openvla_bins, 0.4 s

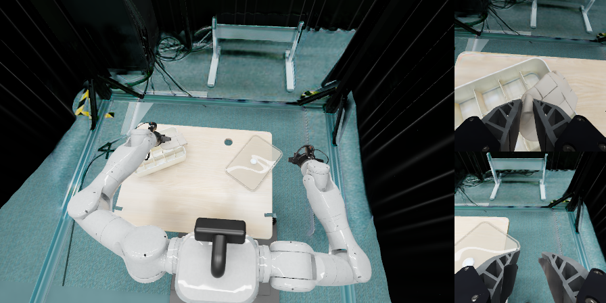R 343 16 1161, 4 -33 94, 100 8 -2, 29. L -336 -69 1265, 7 -12 99, 100 2 -7, 11. Camera 1273, 1 -43 -90

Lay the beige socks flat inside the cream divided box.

128 128 128 128 128 128 97 103 143 137 127 127 127 0
